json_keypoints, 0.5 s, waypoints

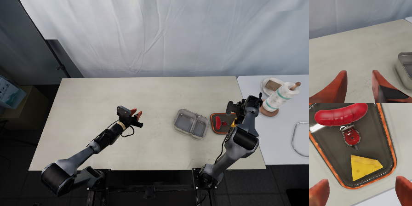R 324 -527 128, 11 -12 -99, 92 -36 14, 83. L 322 74 220, 76 -54 -36, -53 -84 11, 31. Camera -89 -26 1020, 50 0 -86, -1 -100 -1
{"right": {"points": [311.4, -512.5, 246.1, 276.6, -508.2, 120.3, 371.8, -544.9, 134.9]}, "left": {"points": [229.9, 137.9, 262.9, 307.9, 52.2, 222.5, 335.2, 95.1, 216.8]}}

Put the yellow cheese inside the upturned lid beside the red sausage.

{"right": {"points": [301.2, -471.1, 269.4, 261.9, -464.0, 144.8, 358.6, -500.8, 155.7]}, "left": {"points": [228.1, 138.3, 265.3, 306.2, 51.9, 226.6, 333.3, 95.4, 218.8]}}
